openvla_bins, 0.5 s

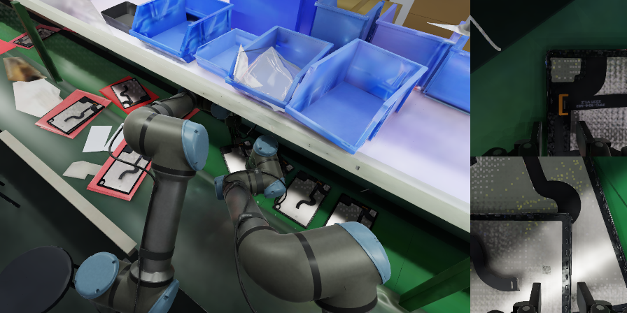R 71 94 1153, -7 43 90, 31 87 -39, 37. L 0 -63 1288, 6 75 66, 32 61 -72, 36. Camera 975, 0 -62 -78

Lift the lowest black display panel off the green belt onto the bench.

128 129 129 128 128 128 105 129 130 130 128 128 128 105
